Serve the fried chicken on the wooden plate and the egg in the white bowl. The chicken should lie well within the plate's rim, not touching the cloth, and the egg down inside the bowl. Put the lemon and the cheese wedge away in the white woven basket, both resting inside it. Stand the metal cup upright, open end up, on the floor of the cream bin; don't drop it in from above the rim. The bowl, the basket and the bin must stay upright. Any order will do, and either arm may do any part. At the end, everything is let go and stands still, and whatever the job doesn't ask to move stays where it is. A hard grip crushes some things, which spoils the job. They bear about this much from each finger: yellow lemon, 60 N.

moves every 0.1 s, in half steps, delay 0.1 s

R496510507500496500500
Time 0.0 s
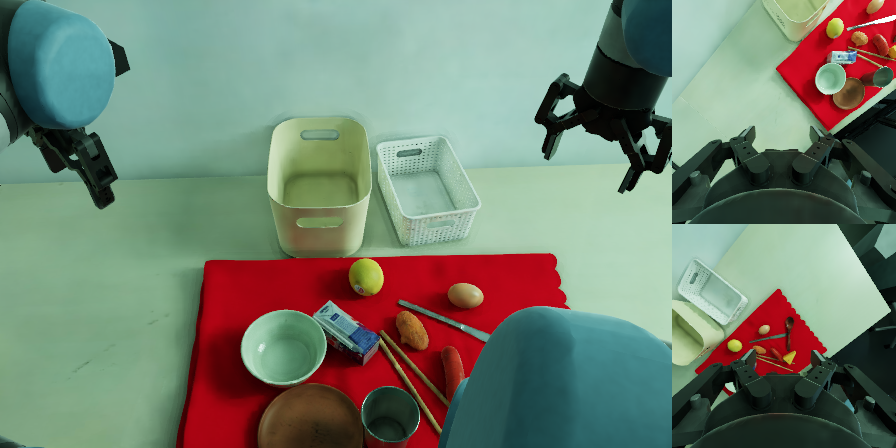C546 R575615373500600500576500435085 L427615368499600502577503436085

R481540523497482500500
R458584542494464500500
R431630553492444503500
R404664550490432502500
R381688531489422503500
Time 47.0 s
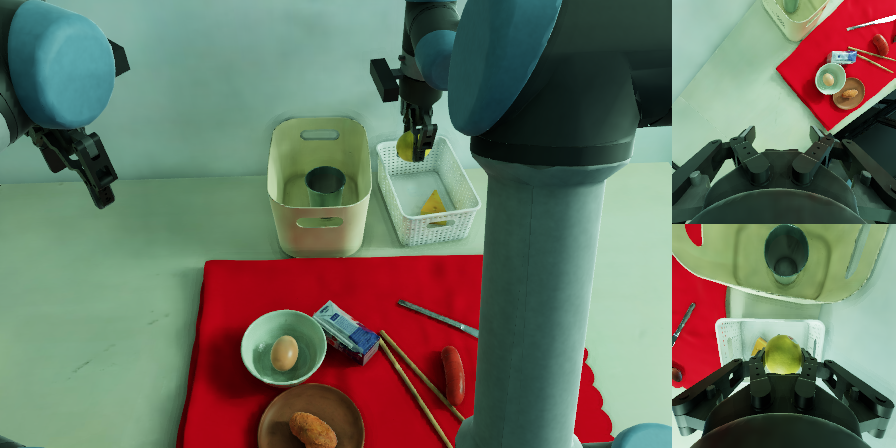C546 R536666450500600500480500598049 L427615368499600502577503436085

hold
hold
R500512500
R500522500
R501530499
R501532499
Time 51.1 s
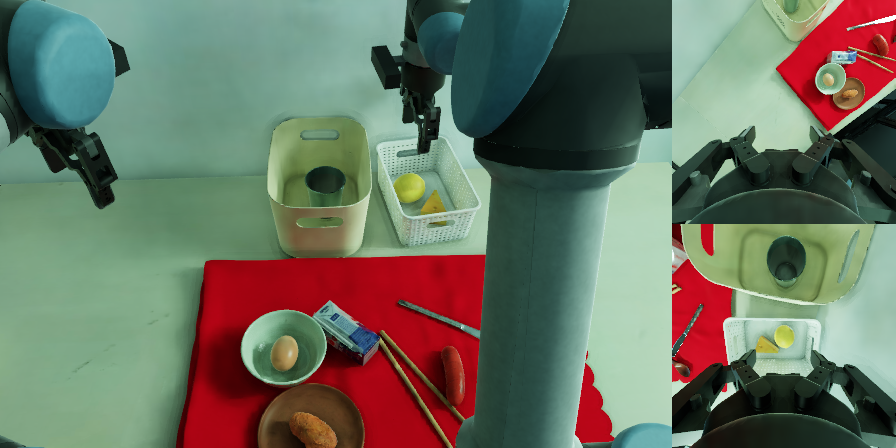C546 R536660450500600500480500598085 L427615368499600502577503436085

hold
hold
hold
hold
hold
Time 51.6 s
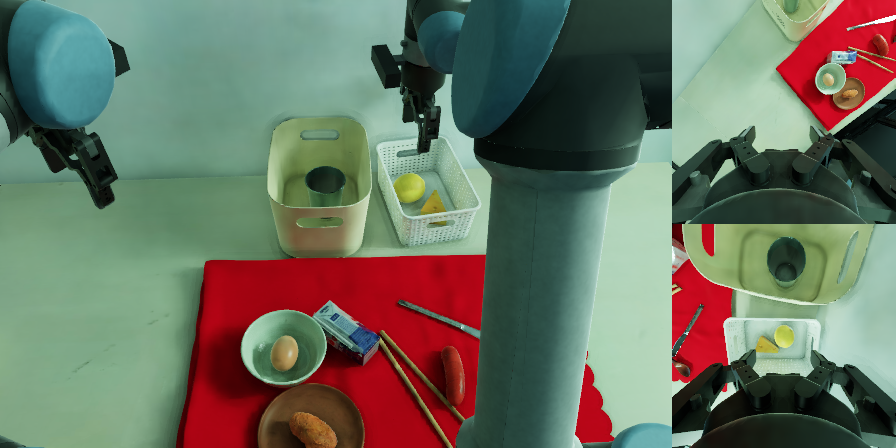C546 R536660450500600500480500598085 L427615368499600502577503436085

hold
hold
hold
hold
hold
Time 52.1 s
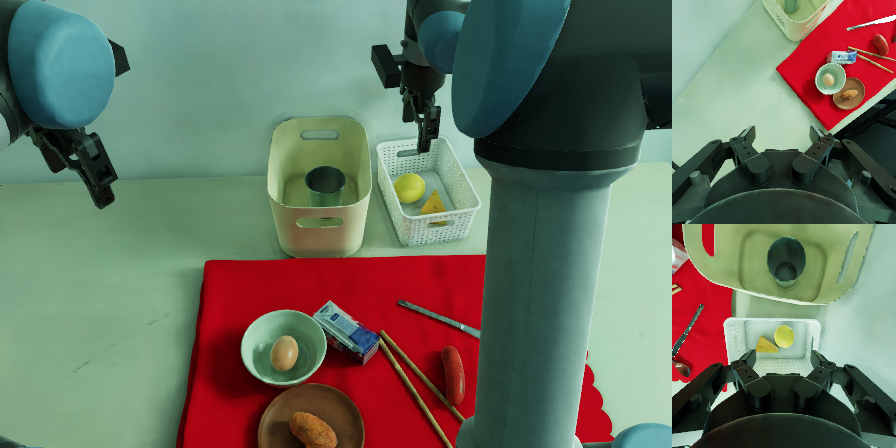C546 R536660450500600500480500598085 L427615368499600502577503436085

hold
hold
hold
hold
hold
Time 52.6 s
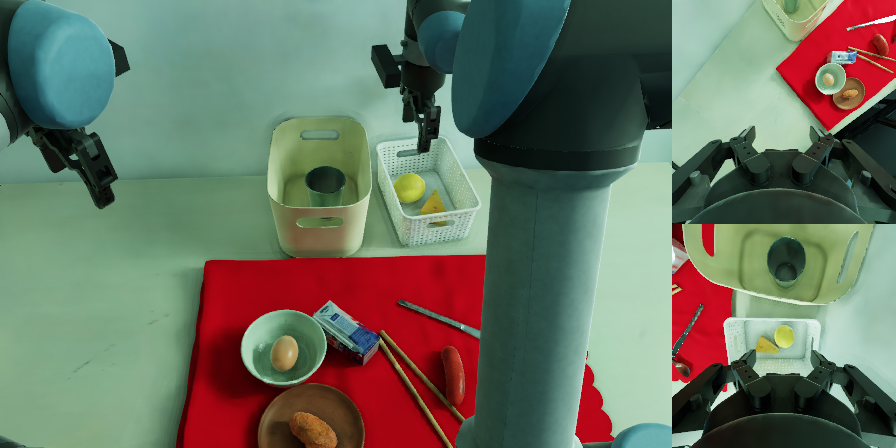C546 R536660450500600500480500598085 L427615368499600502577503436085

done
